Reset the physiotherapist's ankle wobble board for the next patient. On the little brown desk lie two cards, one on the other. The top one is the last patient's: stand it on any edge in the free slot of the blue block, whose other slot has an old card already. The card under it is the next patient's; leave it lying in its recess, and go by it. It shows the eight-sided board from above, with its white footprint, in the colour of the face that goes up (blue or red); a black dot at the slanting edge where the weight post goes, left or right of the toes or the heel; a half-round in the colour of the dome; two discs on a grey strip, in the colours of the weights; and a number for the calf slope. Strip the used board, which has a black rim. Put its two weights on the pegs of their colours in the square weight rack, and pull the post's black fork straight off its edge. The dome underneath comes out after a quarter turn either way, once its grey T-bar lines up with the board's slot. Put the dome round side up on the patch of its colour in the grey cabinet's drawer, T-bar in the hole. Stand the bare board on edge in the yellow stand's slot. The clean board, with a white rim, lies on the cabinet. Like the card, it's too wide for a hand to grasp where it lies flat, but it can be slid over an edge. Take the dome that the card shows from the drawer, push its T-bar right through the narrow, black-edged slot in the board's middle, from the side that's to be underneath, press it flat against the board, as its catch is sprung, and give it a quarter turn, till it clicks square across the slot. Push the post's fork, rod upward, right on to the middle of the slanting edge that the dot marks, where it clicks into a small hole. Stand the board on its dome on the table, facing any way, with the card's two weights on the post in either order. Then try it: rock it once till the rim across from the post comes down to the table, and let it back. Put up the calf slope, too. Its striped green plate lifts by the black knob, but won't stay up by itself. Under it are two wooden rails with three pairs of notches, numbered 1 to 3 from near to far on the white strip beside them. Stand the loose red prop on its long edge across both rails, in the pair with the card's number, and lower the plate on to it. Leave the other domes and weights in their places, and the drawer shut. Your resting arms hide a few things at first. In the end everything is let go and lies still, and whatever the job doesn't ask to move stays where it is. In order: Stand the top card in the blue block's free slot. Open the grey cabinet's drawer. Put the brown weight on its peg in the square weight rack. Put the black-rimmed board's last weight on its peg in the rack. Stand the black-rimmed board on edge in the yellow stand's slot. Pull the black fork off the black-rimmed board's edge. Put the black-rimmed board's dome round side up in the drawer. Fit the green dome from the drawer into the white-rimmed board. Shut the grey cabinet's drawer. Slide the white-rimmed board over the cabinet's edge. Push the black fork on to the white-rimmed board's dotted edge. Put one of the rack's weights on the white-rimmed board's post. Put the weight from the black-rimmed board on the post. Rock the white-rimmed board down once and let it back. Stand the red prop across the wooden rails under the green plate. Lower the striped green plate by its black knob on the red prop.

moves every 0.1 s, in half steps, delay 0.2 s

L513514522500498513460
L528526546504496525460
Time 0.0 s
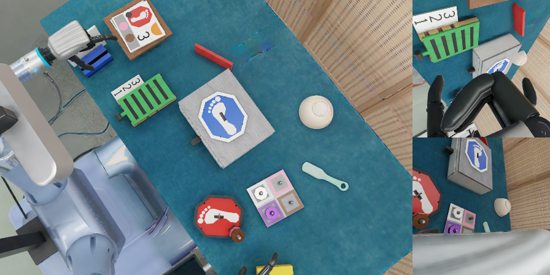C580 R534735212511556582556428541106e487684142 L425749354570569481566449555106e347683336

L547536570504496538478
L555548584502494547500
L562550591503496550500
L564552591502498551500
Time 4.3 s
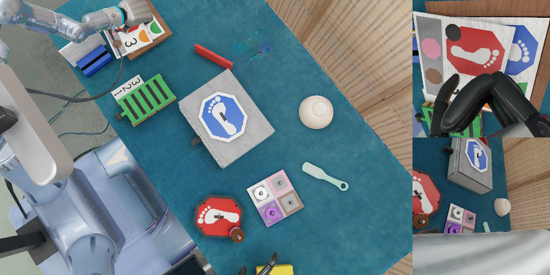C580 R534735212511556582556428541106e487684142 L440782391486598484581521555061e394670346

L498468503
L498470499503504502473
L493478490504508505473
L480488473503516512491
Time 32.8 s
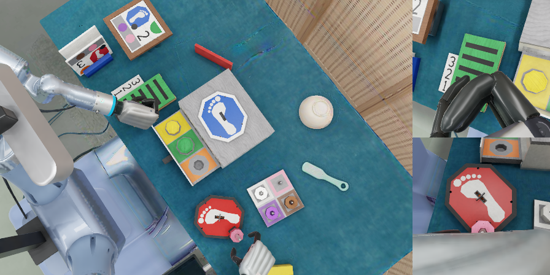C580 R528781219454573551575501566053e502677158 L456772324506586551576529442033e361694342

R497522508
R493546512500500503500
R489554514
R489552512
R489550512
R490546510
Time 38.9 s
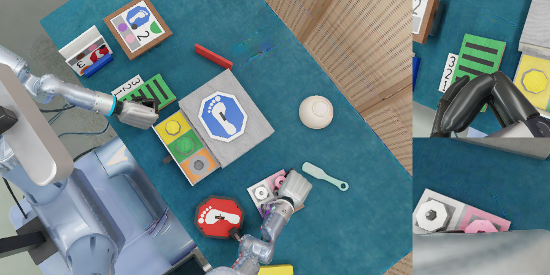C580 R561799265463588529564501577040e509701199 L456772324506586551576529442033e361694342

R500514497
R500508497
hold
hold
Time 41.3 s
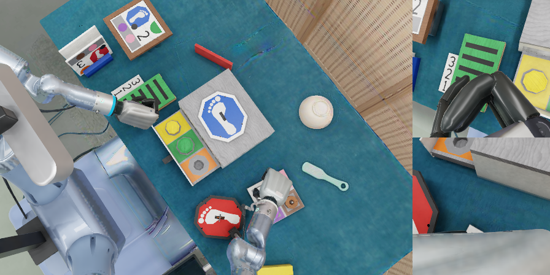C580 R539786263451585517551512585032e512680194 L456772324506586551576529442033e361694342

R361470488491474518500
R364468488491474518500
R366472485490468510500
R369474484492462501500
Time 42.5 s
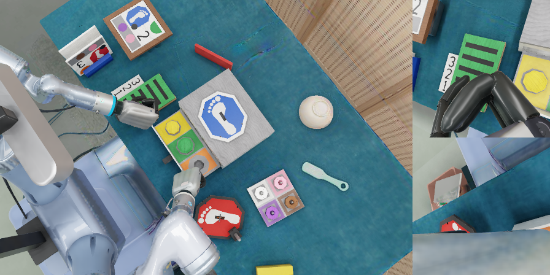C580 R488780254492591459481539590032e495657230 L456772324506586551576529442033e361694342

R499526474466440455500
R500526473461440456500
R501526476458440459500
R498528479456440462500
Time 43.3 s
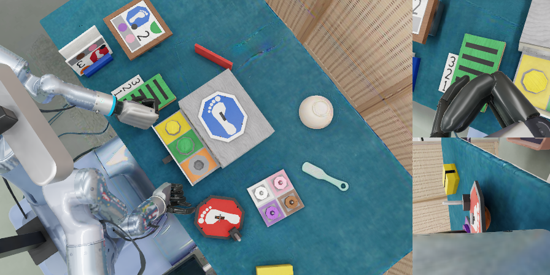C580 R489791244579543457466590528032e440676257 L456772324506586551576529442033e361694342

hold
hold
hold
R520506497
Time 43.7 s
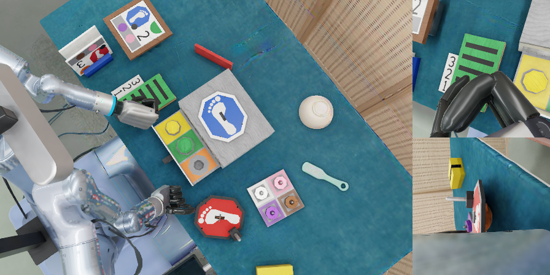C580 R489791244582539459468592523032e435678256 L456772324506586551576529442033e361694342

R538512493497498498500
R545514494
R541512496
R524506498500502500468e538504503
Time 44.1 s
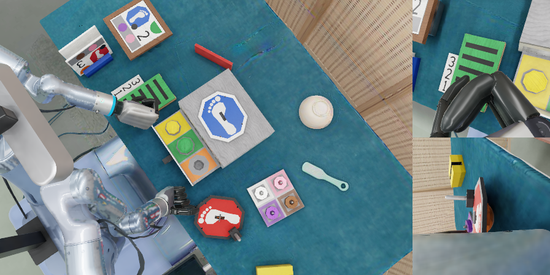C580 R493793243583538459468592521032e439680257 L456772324506586551576529442033e361694342

R508502499500502500468e522498501
R500502500502502501495
hold
hold
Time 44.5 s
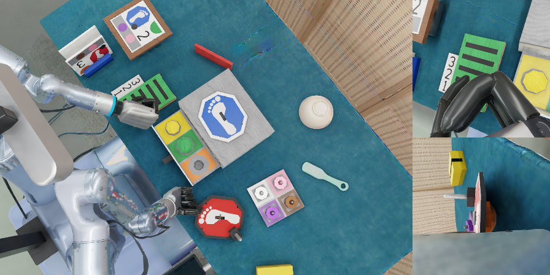C580 R498794243583537459469593521005e444681257 L456772324506586551576529442033e361694342

hold
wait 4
R498478499
R500456500
R505452504500498500499
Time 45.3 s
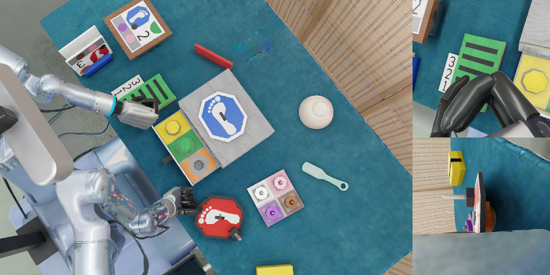C580 R497793243583538459468593521005e445680257 L456772324506586551576529442033e361694342

R509460504500494500499
R516470502498488499499
R522478501497482500499
R534478501493462502499
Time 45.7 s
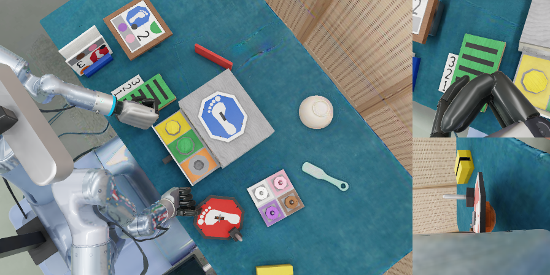C580 R497786243584539462466592519005e447672257 L456772324506586551576529442034e361694342

R549474502490446503499
R561468498493436500499
R567464498494428498499
R564464495494428495499
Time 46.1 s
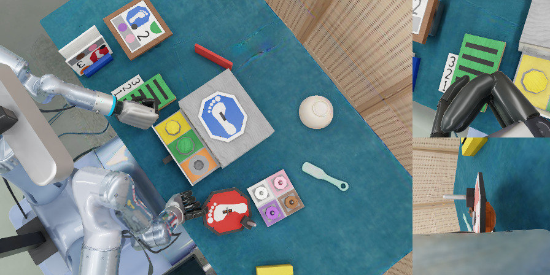C580 R503782244591540490460592502005e458670256 L456772324506586551576529442034e361694342

R560462497496428492499
R547464500500426490499
R538466499500426490499
R526468499502426487499 L523488482485494496513
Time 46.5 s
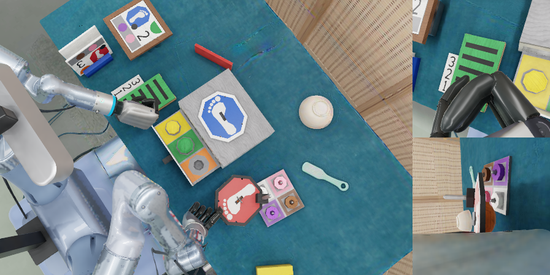C580 R512776244583538540469592477005e473670251 L456772324506586551576529442034e361694342

R517468500506424485499 L545476464469486492513
R508470499509426484499 L574458441454480485509
R507470500512428481499 L588450429442476484505
R506470502514428478499 L599444422435476484500
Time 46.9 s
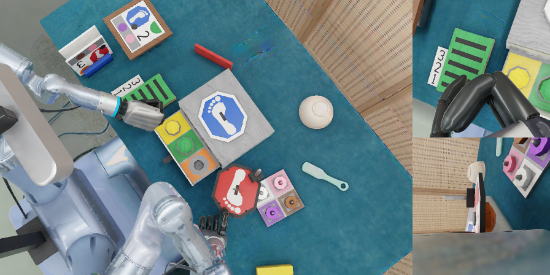C580 R514770245551531580493595468005e484672246 L462769319506592538581517444042e364696342

R506470502517428478499 L599446422432476487500
R506470502520432477499 L600444420430478490500e570544493
R506470502522432477499 L600444420428480493500e577542488
R506476502520448480499 L593446430439486494500
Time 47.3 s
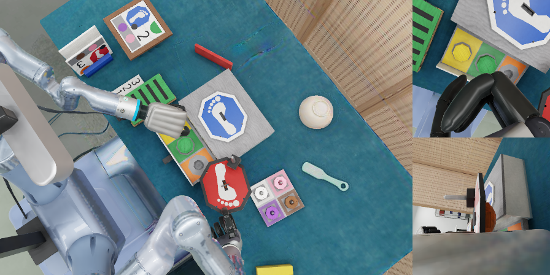C580 R513765245504517598522596483005e493674239 L481759303513599492590485460042e374707341

R506480502516462485499 L584452431440488497500
R505488504509482492499 L564464445453492500500
R505494504502496497499 L546474459467494500500
R503498502 L523486480484498501500
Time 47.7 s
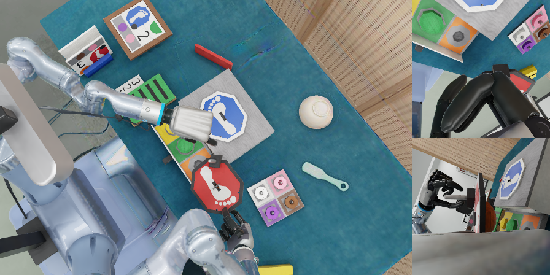C580 R513761245471507596536593504005e498675233 L499749289518586452593470481042e387714337

R503498502 L508496493
R503498502
R503498502
R504498501
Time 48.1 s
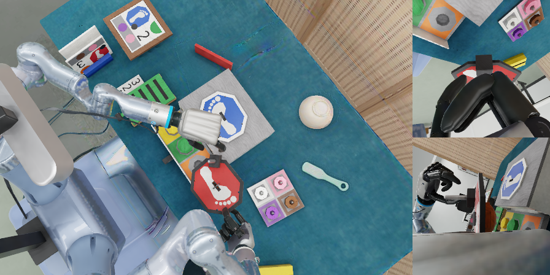C580 R513761245471506595536593505005e499675233 L503747285518580443594468485042e392716336

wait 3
L506506492498498509500
L509514484500496517500
L509522482500498513500
L506526482500498507500
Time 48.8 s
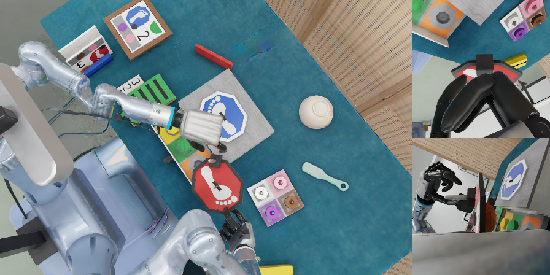C580 R514760246471506595537593505005e499675233 L504747284516581443595472486043e394716335

L504534478
L503536472
L502526484502502501463
L499512494500500500463
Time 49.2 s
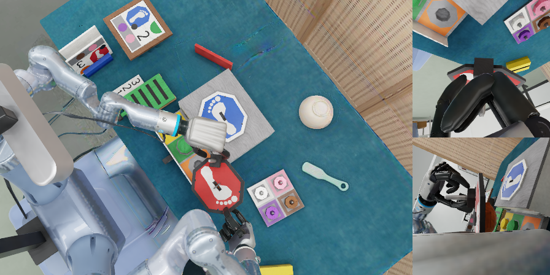C580 R514760246471506595537593505005e499675233 L505752280513581443596476488043e399717333

L498502499500500500484
L498502499500500500485e500496503
L498500499500500500485
L498500499503502500485
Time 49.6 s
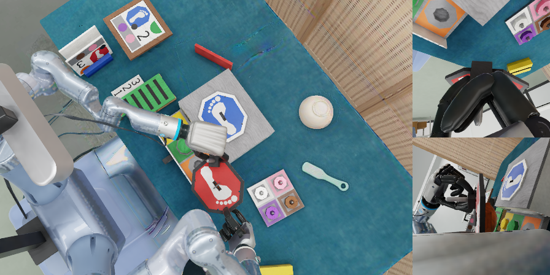C580 R514760246471506595537593505005e499675233 L506755279513581443596476488027e399720331

hold
hold
hold
hold
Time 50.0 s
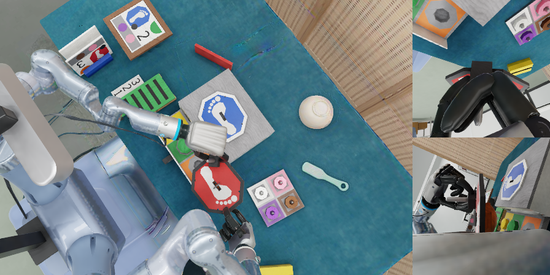C580 R514760246471506595537593505005e499675233 L506755279512581443596476487027e399719332

L501498508
L503498520
L505496534
L506496542
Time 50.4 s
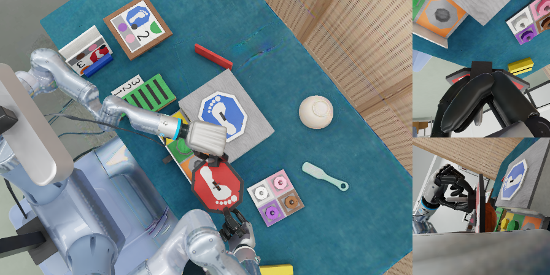C580 R514760246471506595536593505005e499675233 L505754280512581443596477487027e399718333

L506494539
L506494532
R496470469506498505499 L502496517500502500490
R495442436511498506499 L499500504499504502490
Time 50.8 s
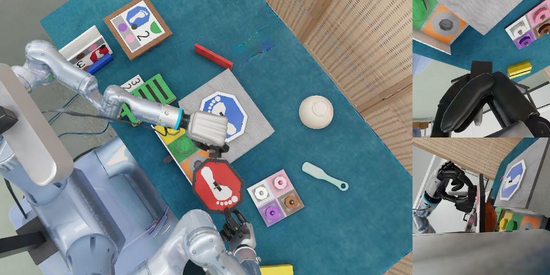C580 R514760245471507595537593505005e499674232 L506754286512582443596477487027e398714336

R502420407514502508499 L491508478496510505490
R501408398516502509499 L487514460498514506490
R502424414513500510499 L477530430497524510490
R502442437510500507499 L469546412495532514490
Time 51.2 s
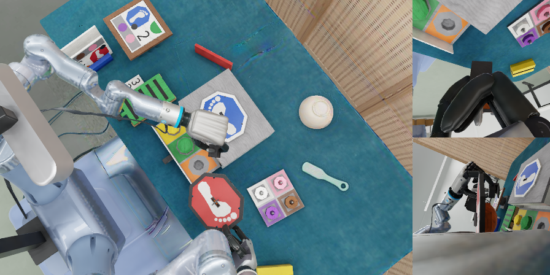C580 R513751235469500595533594511005e504671223 L505754286509581442596478484027e398710338

R500470470506500502499 L464568408496536515490
R501490488 L463584412500538517490
R500496503 L462594417501538518490
R500496503 L462596417500536517490
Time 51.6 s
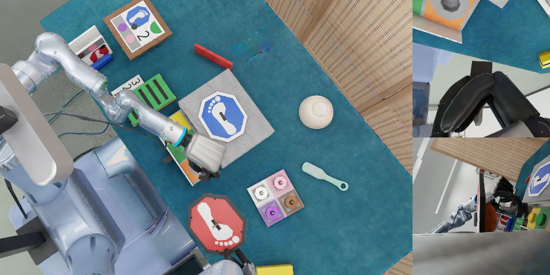C580 R513739221469492595529594517005e509668210 L499766268486580441591487461027e409706336

L464590425499534514490
L467582430499532514490
L478564449500524510490
L483552462501516506490e522534451
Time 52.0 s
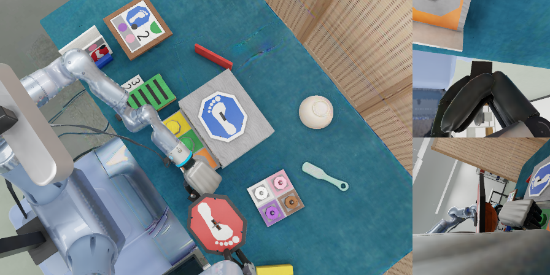C580 R513739221469492595529594517005e509668210 L491785253463577447580498441027e423705327

L492548481498508503490e502542464
L498550493
L498528499
L496508495
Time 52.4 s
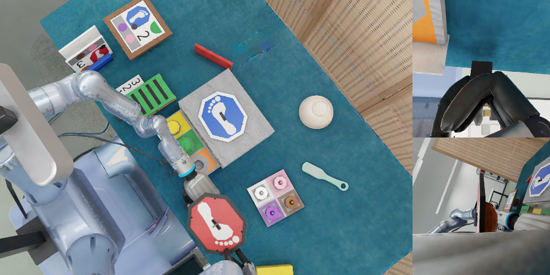C580 R513739221469492595529594517005e509668210 L489796247455575451574500433027e429710317

hold
hold
L500506500
L500512500
L500512500
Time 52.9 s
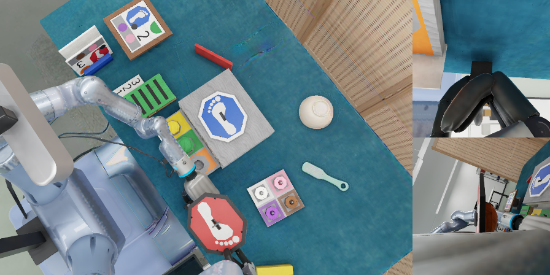C580 R513739221469492595529594517005e509668210 L489798247455575451574500433027e429713315

L500514500
L500516500
L500500500
L500500500500500500490
